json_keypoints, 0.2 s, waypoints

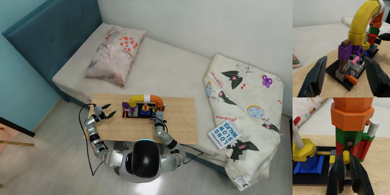R 351 -92 201, 97 3 -25, 4 -100 2, 10. L 329 221 264, 67 -74 0, -74 -67 0, 60. Camera -105 -14 1226, 48 1 -87, 6 -100 2
{"right": {"points": [235.2, -95.6, 230.9, 350.6, -76.6, 200.3, 351.8, -106.7, 200.9]}, "left": {"points": [248.5, 310.0, 264.0, 299.1, 194.0, 263.8, 358.8, 247.8, 263.7]}}

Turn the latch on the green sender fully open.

{"right": {"points": [235.8, -96.0, 229.8, 351.0, -68.6, 199.2, 352.7, -116.1, 200.2]}, "left": {"points": [248.6, 309.9, 263.9, 299.5, 194.1, 263.8, 358.6, 247.6, 263.8]}}
